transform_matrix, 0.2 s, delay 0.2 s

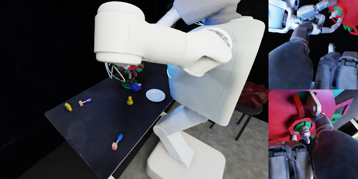R 508 2 192, -1 25 -97, -100 -2 0, 50, tips -52 -65 203, -51 -128 203, -26 -75 100, -5 -78 93, 13 -85 83. L 460 108 294, 10 -80 -59, 95 26 -19, 53, tips -49 66 199, -48 128 200, -25 77 99, -4 79 94, 15 84 84. Camera -80 660 622, 51 -60 -62, -77 -64 0
right matrix: 0.023 -1.000 -0.006 0.508 -0.967 -0.024 0.253 0.002 -0.253 0.000 -0.968 0.192; gripper: 0.050; thumb: -0.052 -0.065 0.203; index: -0.051 -0.128 0.203; middle: -0.026 -0.075 0.100; ring: -0.005 -0.078 0.093; little: 0.013 -0.085 0.083
left matrix: -0.305 0.947 0.101 0.460 0.539 0.259 -0.801 0.108 -0.785 -0.190 -0.590 0.294; gripper: 0.053; thumb: -0.049 0.066 0.199; index: -0.048 0.128 0.200; middle: -0.025 0.077 0.099; ring: -0.004 0.079 0.094; little: 0.015 0.084 0.084

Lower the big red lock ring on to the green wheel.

right matrix: 0.016 -1.000 -0.008 0.507 -0.967 -0.017 0.253 0.001 -0.253 0.004 -0.967 0.191; gripper: 0.059; thumb: -0.054 -0.062 0.203; index: -0.051 -0.129 0.203; middle: -0.026 -0.076 0.100
left gripper: 0.055
